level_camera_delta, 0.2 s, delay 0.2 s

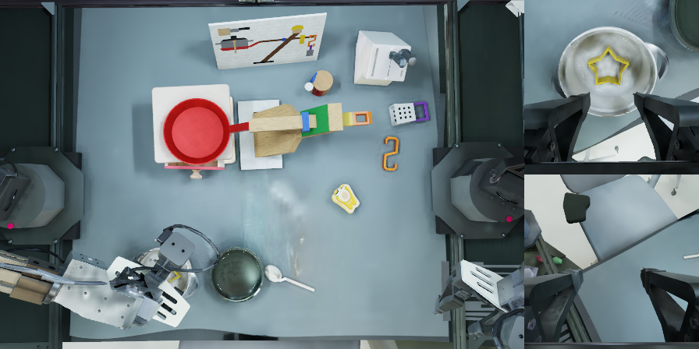R 342 672 -218, -38 67 -63, -86 0 52, 60. L -195 764 -180, -4 100 -8, 83 -1 -56, 47. Camera 848, 1 100 5, 100 -1 0

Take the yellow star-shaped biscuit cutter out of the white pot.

R497492496499500501501 L499507500500501500501
